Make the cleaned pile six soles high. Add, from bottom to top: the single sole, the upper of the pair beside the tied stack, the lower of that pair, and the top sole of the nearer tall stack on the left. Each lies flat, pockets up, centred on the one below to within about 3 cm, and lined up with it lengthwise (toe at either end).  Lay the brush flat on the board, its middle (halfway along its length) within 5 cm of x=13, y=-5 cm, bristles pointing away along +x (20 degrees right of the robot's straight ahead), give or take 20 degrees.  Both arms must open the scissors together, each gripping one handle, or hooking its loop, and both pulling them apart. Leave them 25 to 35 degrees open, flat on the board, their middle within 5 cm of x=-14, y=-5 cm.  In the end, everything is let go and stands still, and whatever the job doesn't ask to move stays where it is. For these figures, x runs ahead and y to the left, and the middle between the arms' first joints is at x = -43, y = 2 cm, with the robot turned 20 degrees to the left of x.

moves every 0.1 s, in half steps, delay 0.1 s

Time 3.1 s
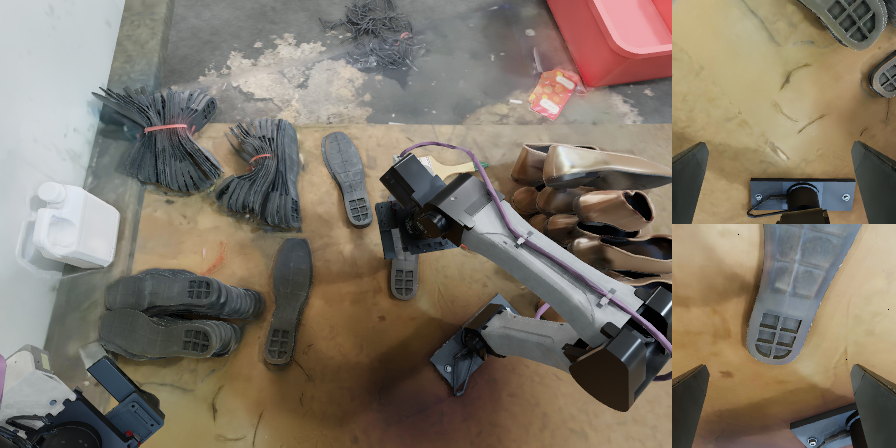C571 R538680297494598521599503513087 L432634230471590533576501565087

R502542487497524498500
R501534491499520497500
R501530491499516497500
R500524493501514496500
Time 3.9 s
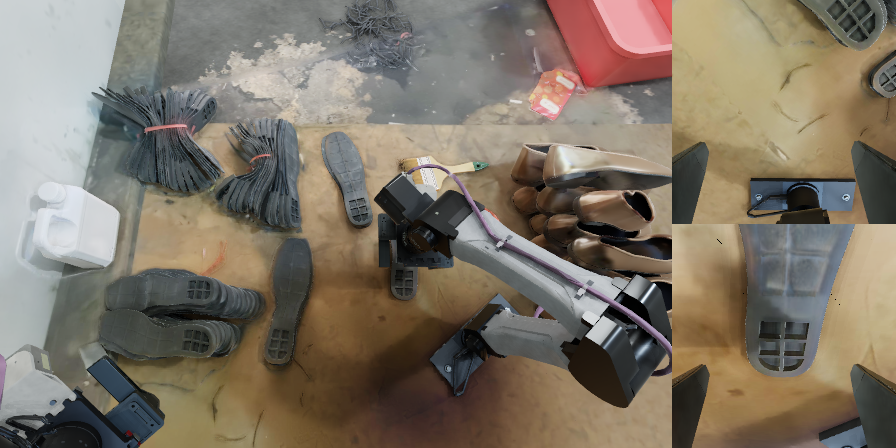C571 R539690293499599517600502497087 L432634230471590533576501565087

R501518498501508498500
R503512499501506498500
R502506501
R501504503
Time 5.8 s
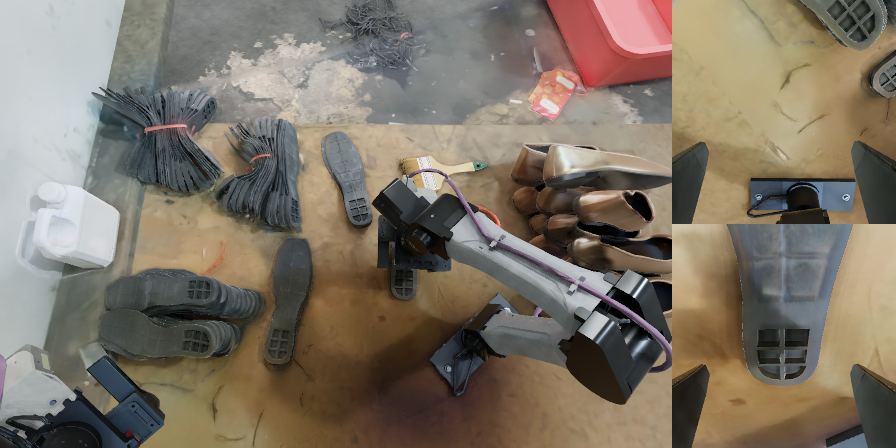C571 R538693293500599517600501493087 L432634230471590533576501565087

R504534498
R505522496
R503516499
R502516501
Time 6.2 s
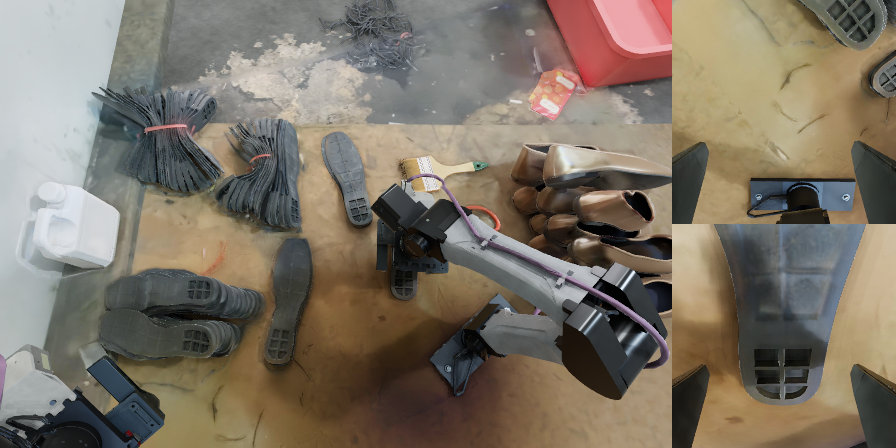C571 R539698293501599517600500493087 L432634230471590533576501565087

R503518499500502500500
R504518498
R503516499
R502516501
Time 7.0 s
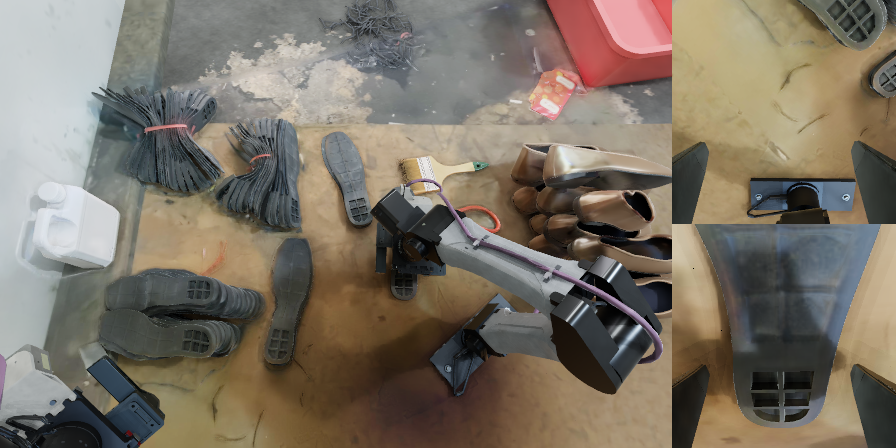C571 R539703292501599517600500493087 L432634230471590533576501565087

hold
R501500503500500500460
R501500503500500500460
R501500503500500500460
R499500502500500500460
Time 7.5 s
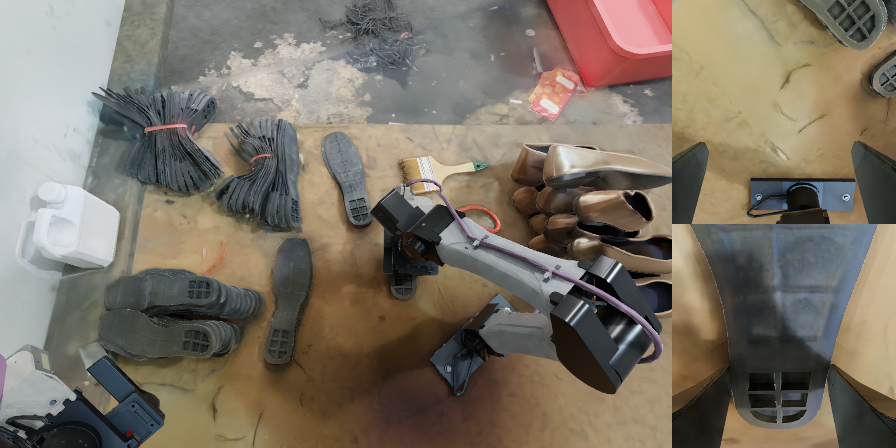C571 R539703292501599517600500493058 L432634230471590533576501565087

R499500502500500500460
R500498500500500500460
R500472500
R497448501
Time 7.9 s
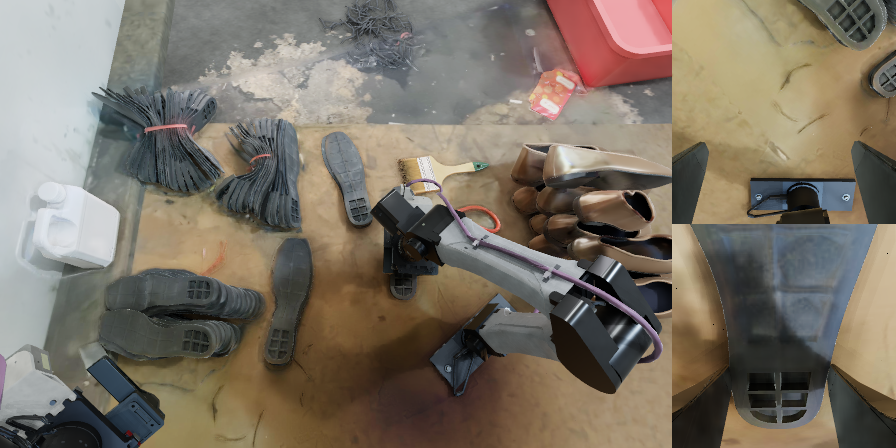C571 R539703292501599517600500493058 L432634230471590533576501565087

R461420491
R417402488511500509490
R395418486516502513490
R399446482512508510490
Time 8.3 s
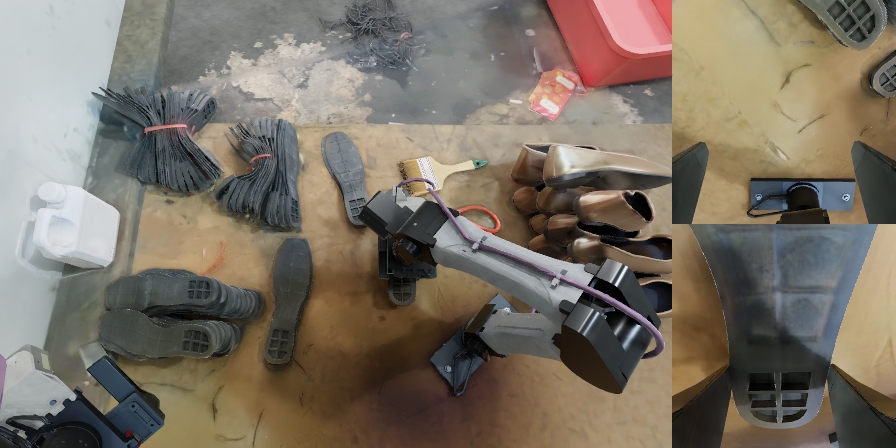C571 R534694288504599515600497496058 L432634230471590533576501565087

R410470477507510507490
R432480484505512503490
R430476483506510506490
R424474481507508504490
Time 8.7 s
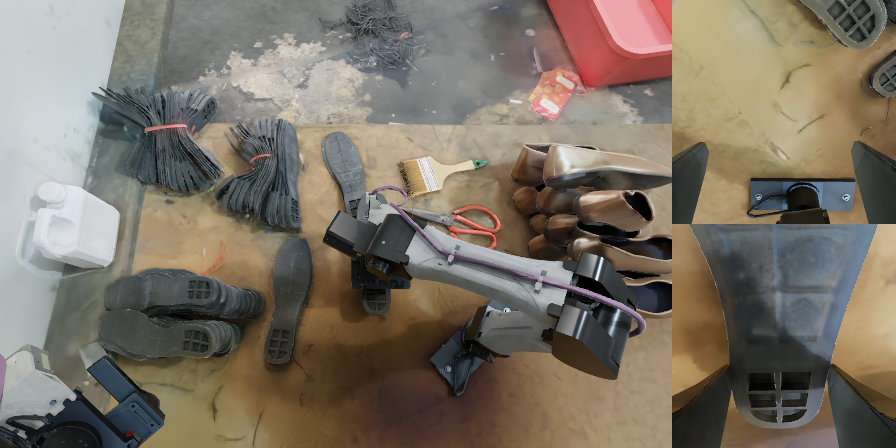C571 R522691283503598517600498496058 L432634230471590533576501565087

R411474475506506506490
R428478482504508505490
R428478482501508506490
R424478477499506504490
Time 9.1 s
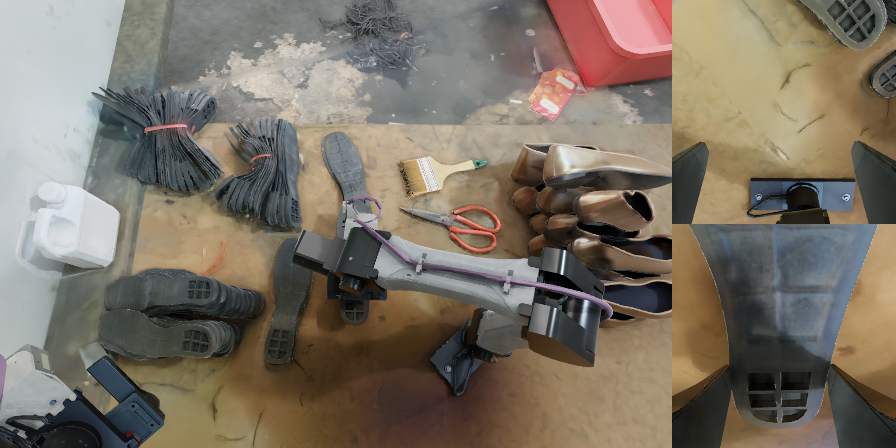C571 R511690278503598518600498495058 L432634230471590533576501565087

R409478471498504506490
R427480476498504506490
R427482473496506507490
R423482468491506506490
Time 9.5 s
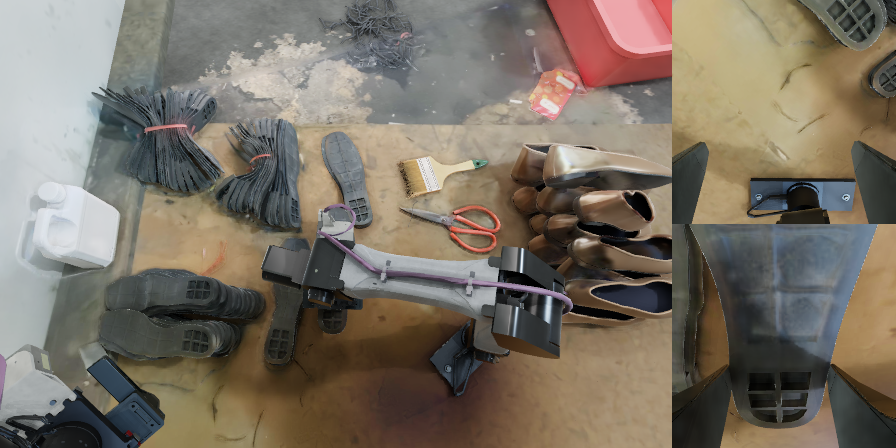C571 R500689274504598518600497494058 L432634230471590533576501565087

R409484460488504507490
R428484464488502507490
R429484463488502507490
R423482461487502506490
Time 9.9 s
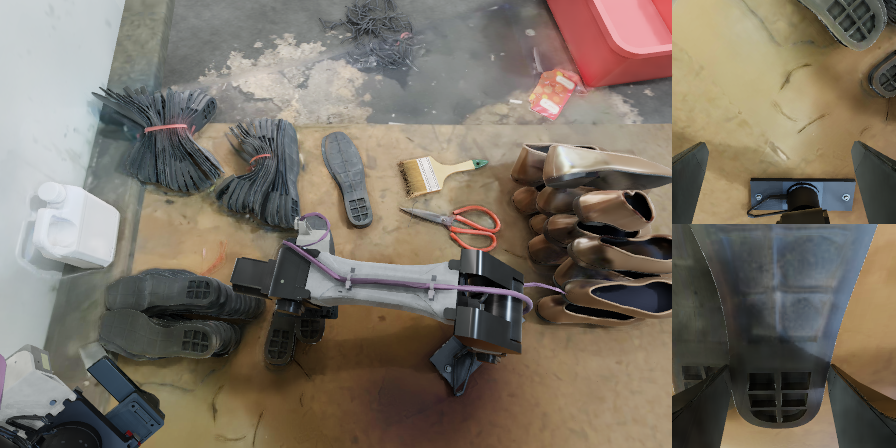C571 R489690270504599514600497493058 L432634230471590533576501565087

R412484456486502507490
R428488460488502507490
R447502468488502507490
R459510475487502506490
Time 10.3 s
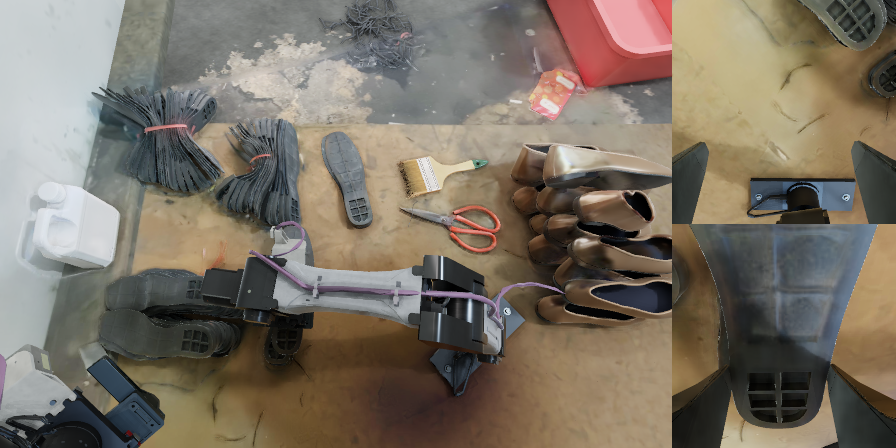C571 R478690265503599510600498493058 L432634230471590533576501565087

R464514479488502504490
R463512480488502507490
R464506481490500508490
R469496485492500509490
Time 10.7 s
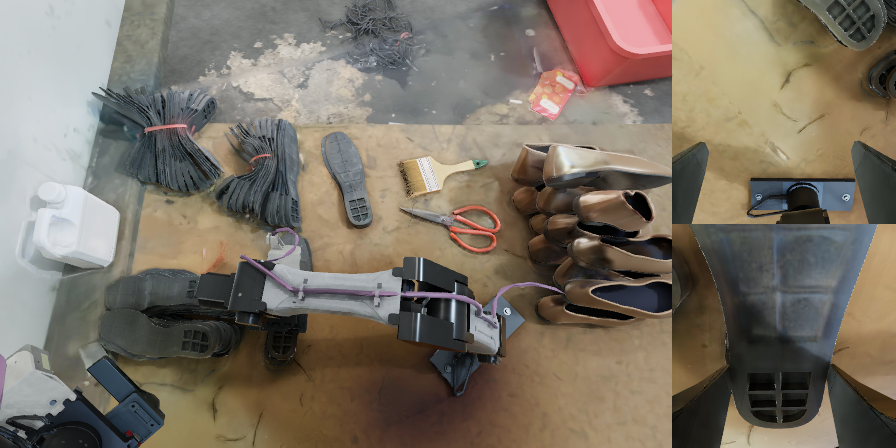C571 R476695263505600506600496492058 L432634230471590533576501565087

R477494487495500508490
R482496491496500507490
R491500492497500505490
R496506492495500504490
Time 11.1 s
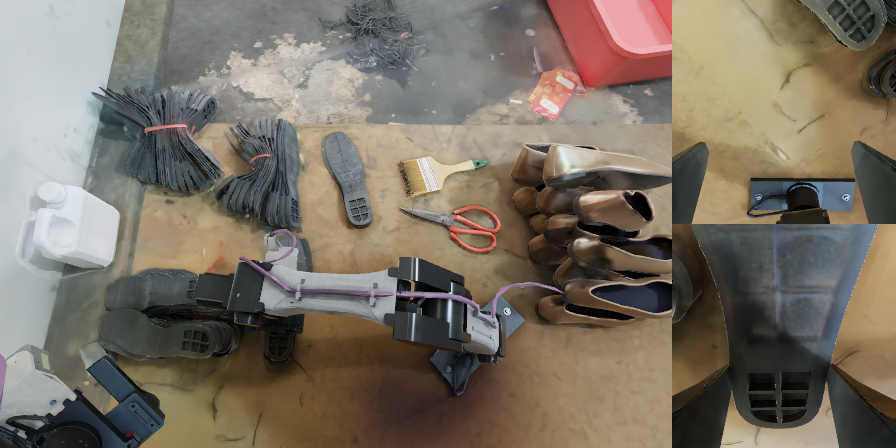C571 R473696263502600505600498492058 L432634230471590533576501565087

R503510492
R504504493
R503498492
R503498492
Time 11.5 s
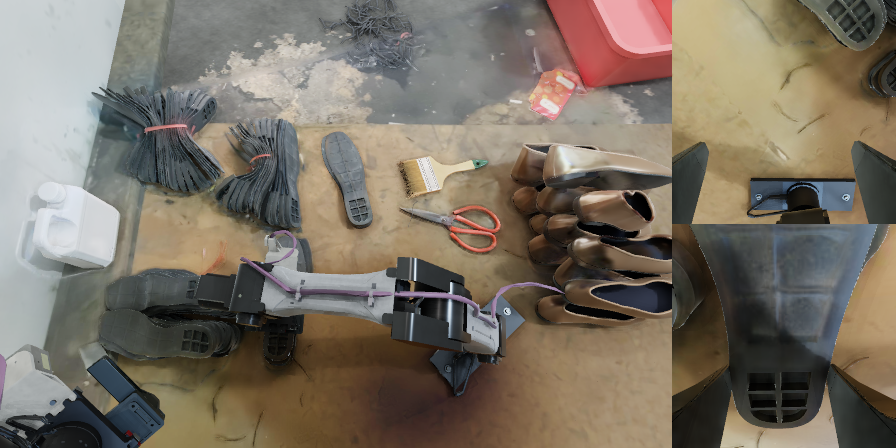C571 R473698263501600505600499492058 L432634230471590533576501565087

R503498492
R503498492
R503498492
R503498492
R502498494
R502498494
R502498494496498499520
R502498494496498499520
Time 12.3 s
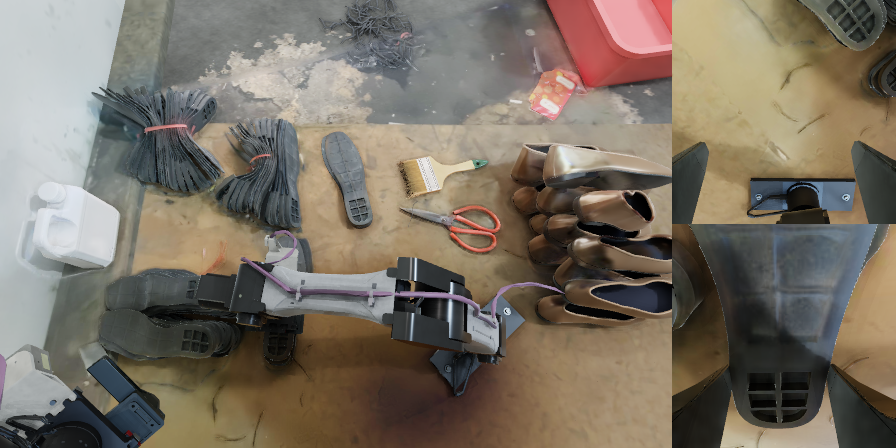C571 R473698263501600505600499492058 L432634230471590533576501565087

R502498494496500499517
R502498494
R502498497
R501496496
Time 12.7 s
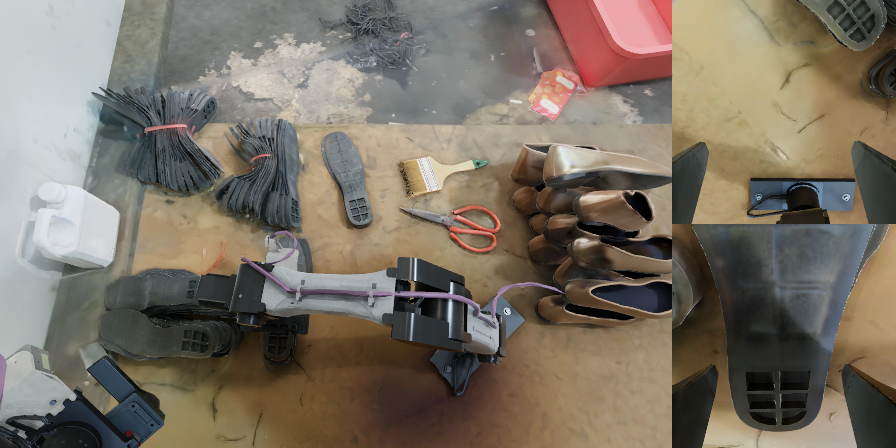C571 R473698262502600504600499492076 L432634230471590533576501565087

R501496496
R501474496497496501500
R501450498499494502500
R511426524502490504500
R511402553505484511500
R521414574507482512500
R524430590509482515500
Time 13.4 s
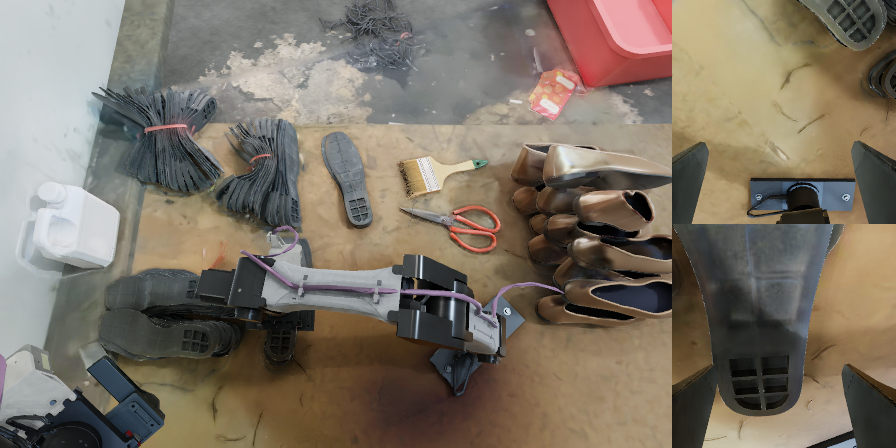C571 R478693265506600503600494495076 L432634230471590533576501565087

R531450592508482513500
R528466559507484507500
R532478557507484504500
R536480565507484504500
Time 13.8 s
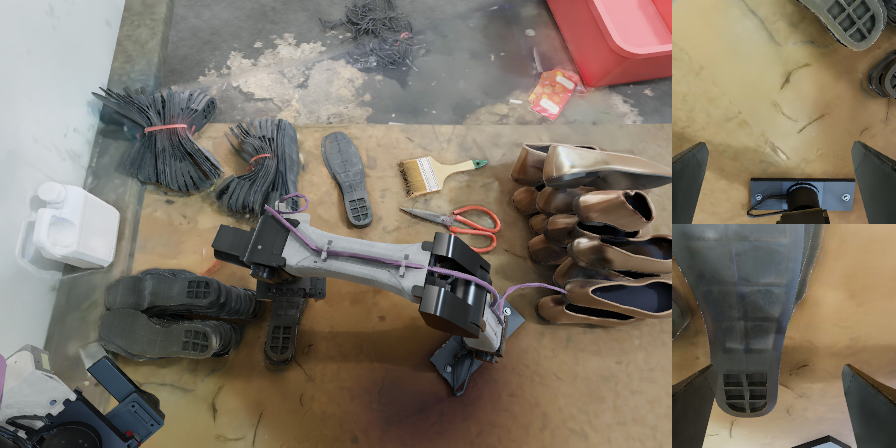C571 R482688277502600505600498499076 L432634230471590533576501565087

R544476579508484505500
R533474562507486507500
R533474560508484505500
R536476565508484505500
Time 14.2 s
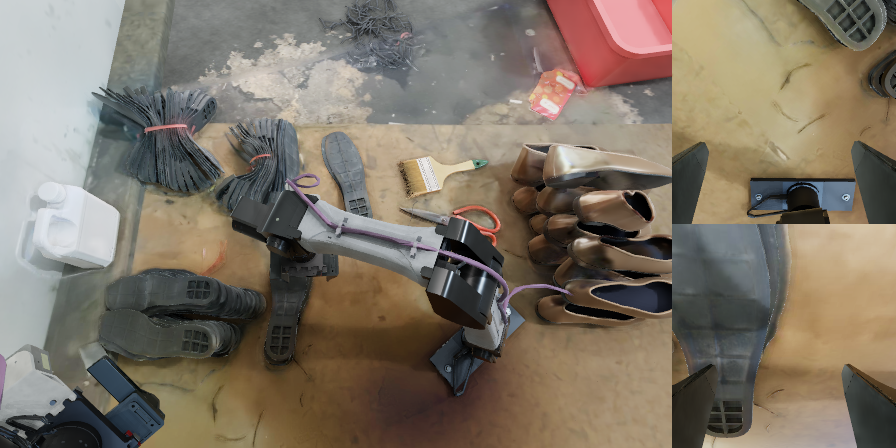C571 R488689287502600506600498503076 L432634230471590533576501565087

R543478576508482505500
R534476561508486505500
R534474561509484504500
R536476565509484504500
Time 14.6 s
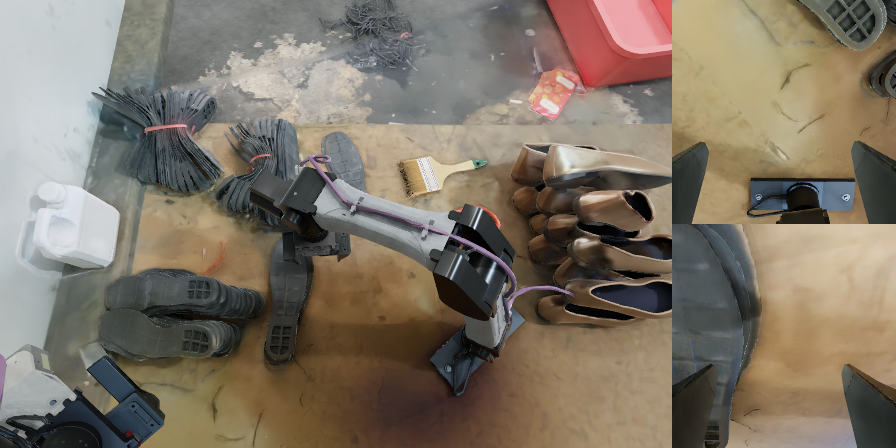C571 R493689297501600508600499507076 L432634230471590533576501565087

R542476578508484505500
R534476561509488504500
R535476559509484504500
R536476565509484504500
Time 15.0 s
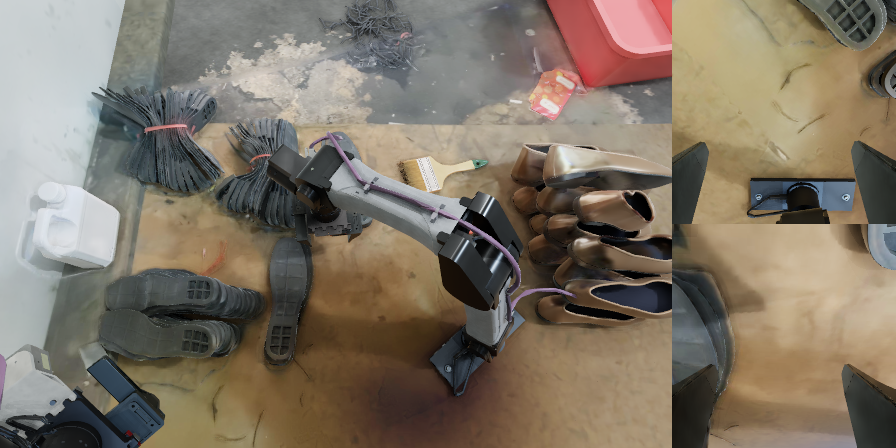C571 R499689307500600509599499511076 L432634230471590533576501565087

R543478576509482504500
R534478561507486504500
R530480560508484505500
R526482563508484505500
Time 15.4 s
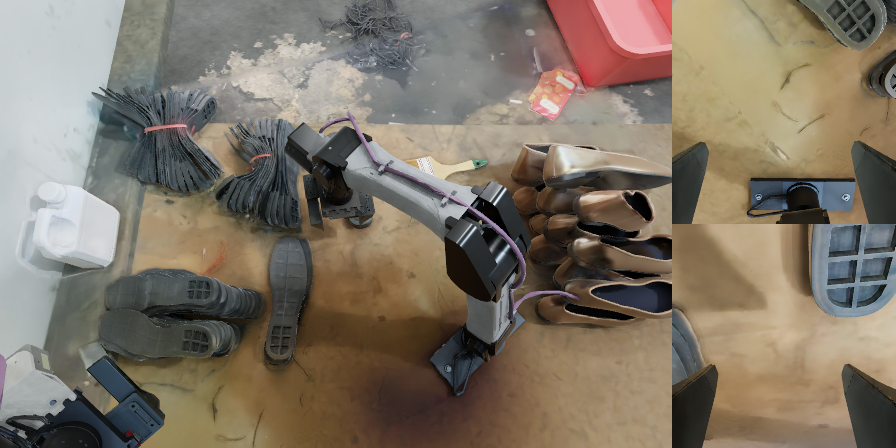C571 R505689316499599511599499515076 L432634230471590533576501565087

R528484566508484505500
R519484551507488504500
R511488545507488504500
R503492543507488504500
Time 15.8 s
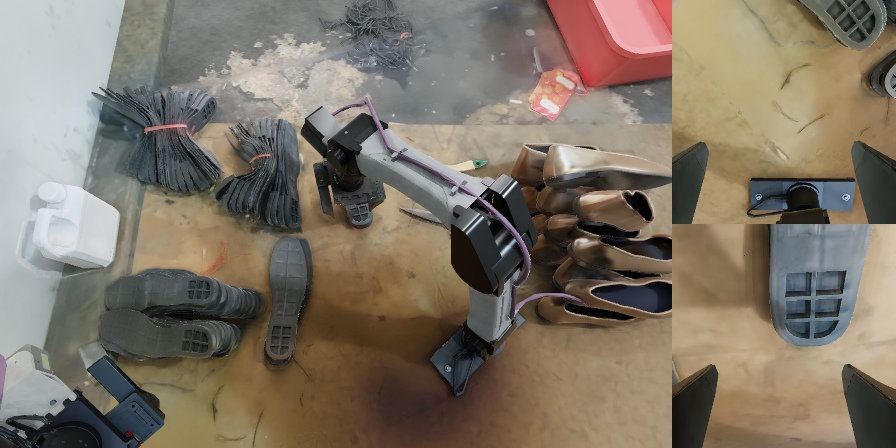C571 R510689323498599513598499519076 L432634230471590533576501565087

R505496544505490503500
R505496539505492503500
R503498535505492503500
R500496533504494505500
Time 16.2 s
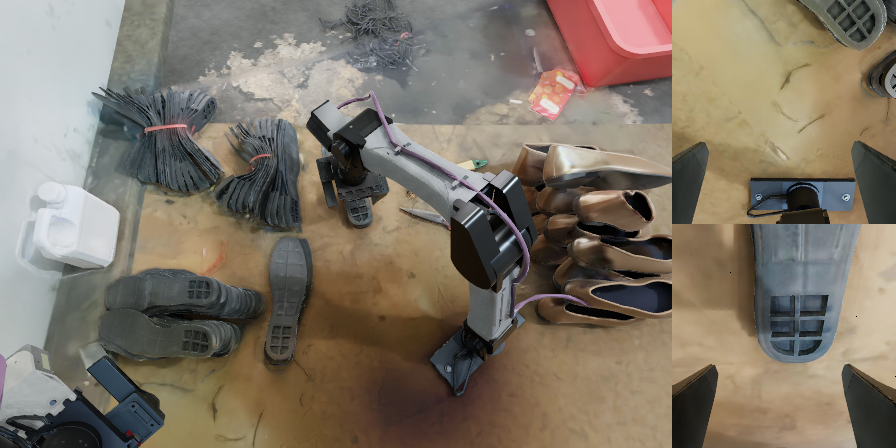C571 R512690327497599514598499522076 L432634230471590533576501565087

R502498530502494504500
R502500530502494504500
R499498531502494504500
R497498527502494504500
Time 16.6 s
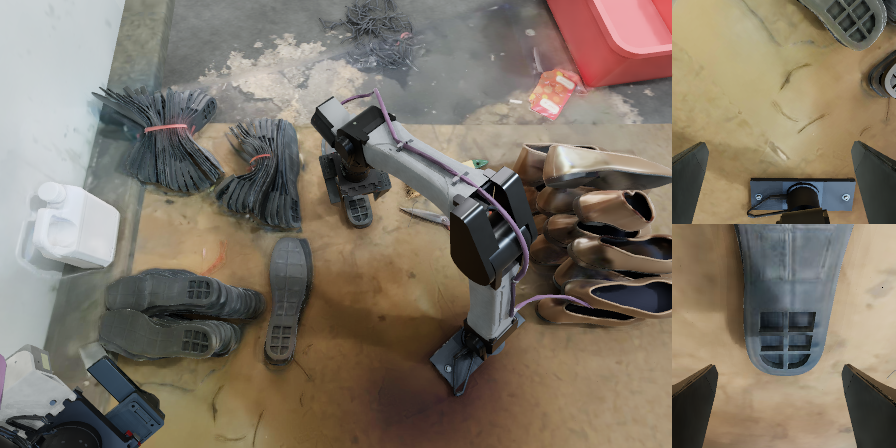C571 R513691330497599515597499523076 L432634230471590533576501565087

R495494523502496504500
R491490521504496505500
R491488521504496505500
R492488519504496505500
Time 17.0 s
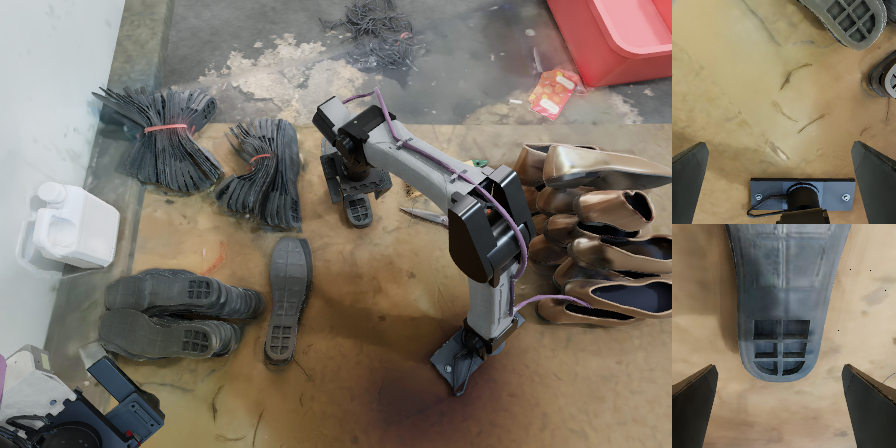C571 R514692330498599514597499524076 L432634230471590533576501565087

R492488519504496505500
R492488519504498505500
R492488519504498505500
R493488517504498505500
R493488517504498505500
R493488517
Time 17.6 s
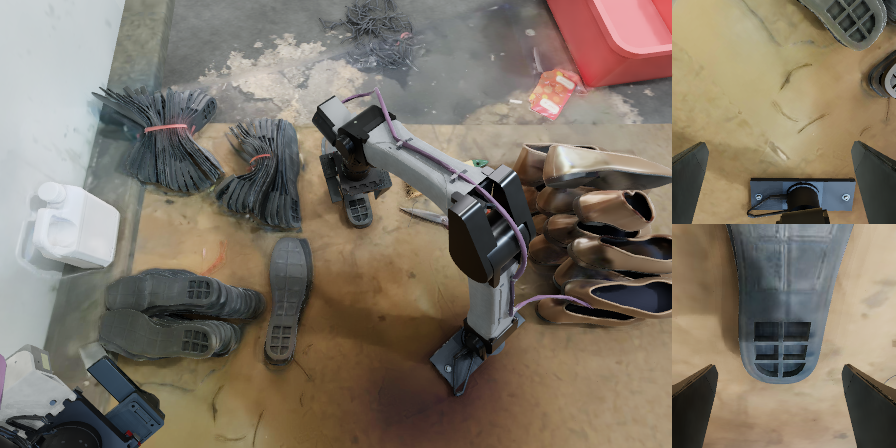C571 R514692331497599515597499524076 L432634230471590533576501565087

R495488516
R495488516
R495488516
R495488516
R495488516
R493488514
R493492510
R495496504
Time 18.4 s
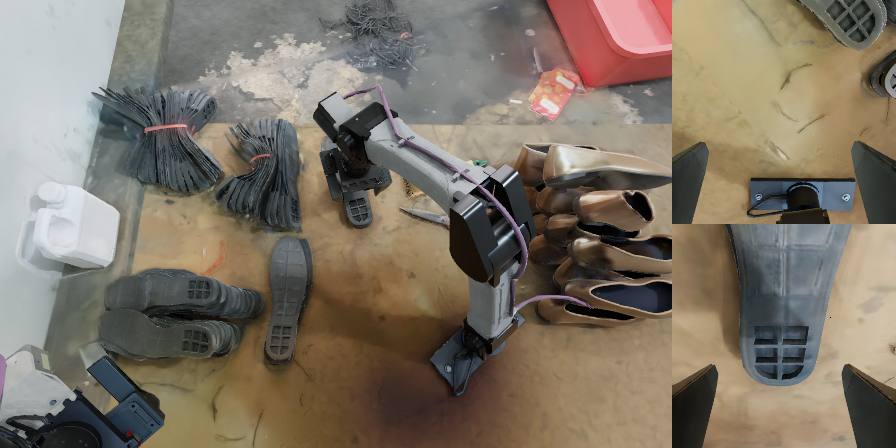C571 R513691332496599516597500525076 L432634230471590533576501565087

hold
hold
R499516502499502502500
R499528504
R503538499497504498500
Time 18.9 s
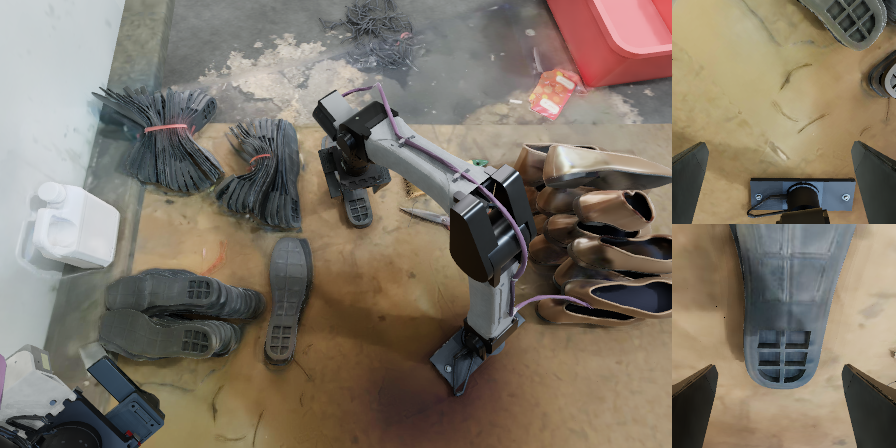C571 R512691334494598518597501525076 L432634230471590533576501565087

R509538489493504496500
R513540484492506495500
R514538483492506495500
R514540483492506495500
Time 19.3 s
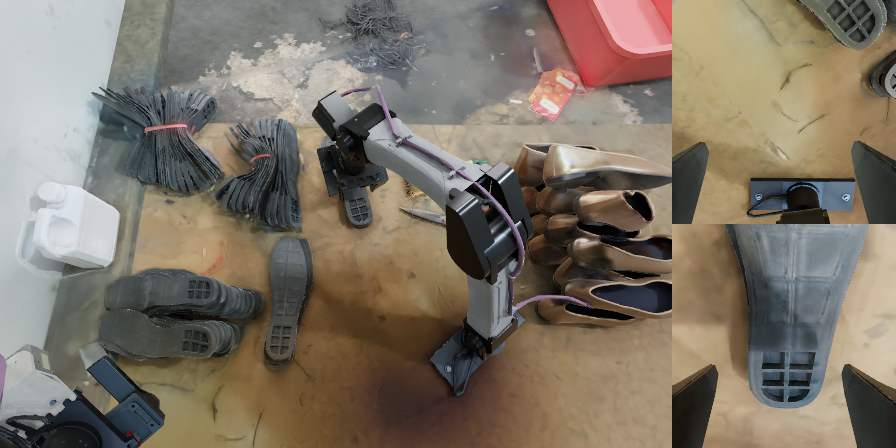C571 R512693336493598519597502525076 L432634230471590533576501565087

R514540483492506495500
R512540482492508495500
R512540482492508497500
R512534482492508497500
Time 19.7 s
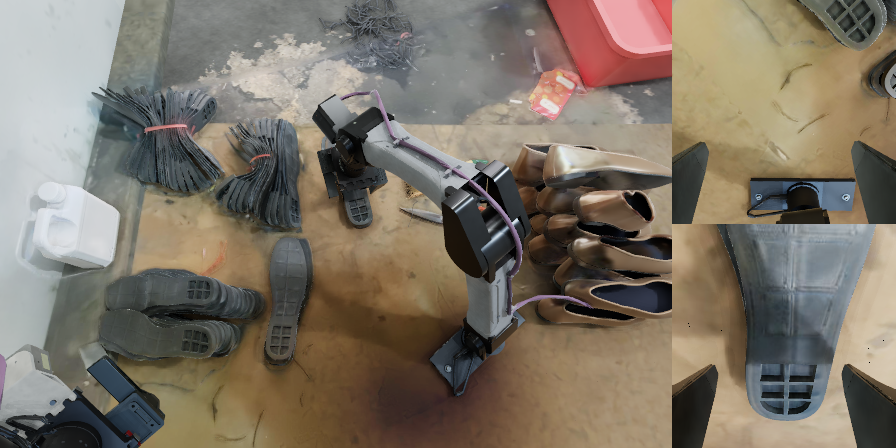C571 R511696336494598519597502524076 L432634230471590533576501565087

R515528481492506495500
R512522482492506495500
R512522482492506495500
R512520482493506496500
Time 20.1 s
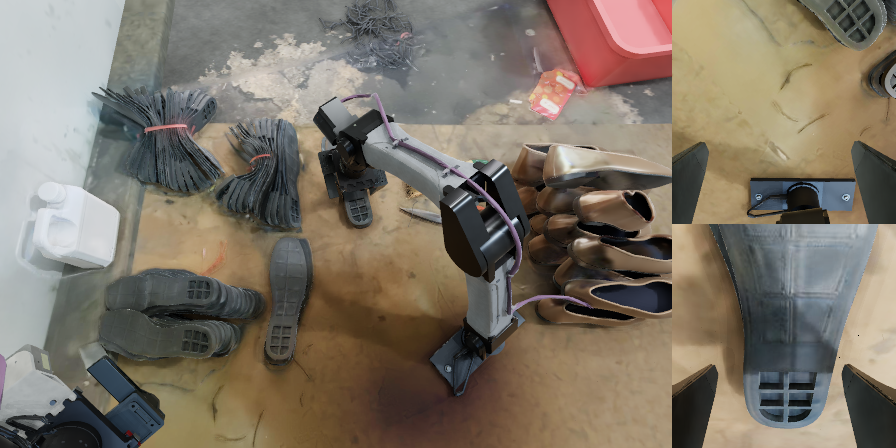C571 R512698336494598519597502523076 L432634230471590533576501565087

R512518482493504496500
R512518482493504496500
R512518482493504496500
R512518482493504496500
R512518482493504496500
R512518482493504496500
R509514487495504497500
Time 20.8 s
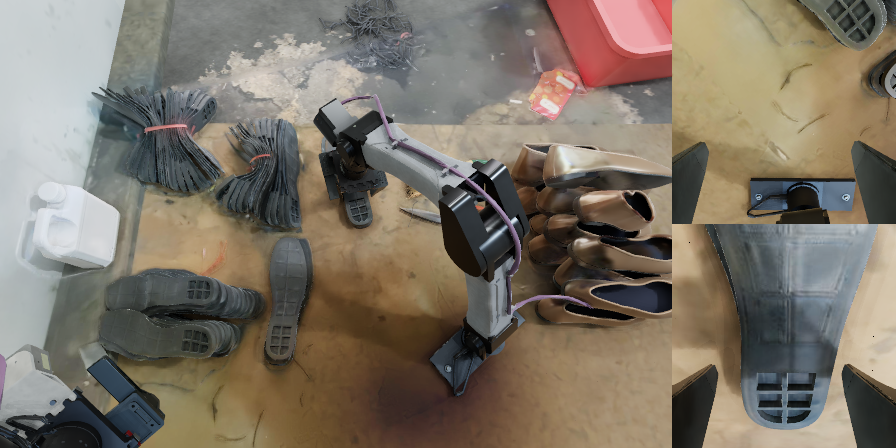C571 R512699335495598518597501523076 L432634230471590533576501565087

R504508491
R502504494
R502504497
R502504497
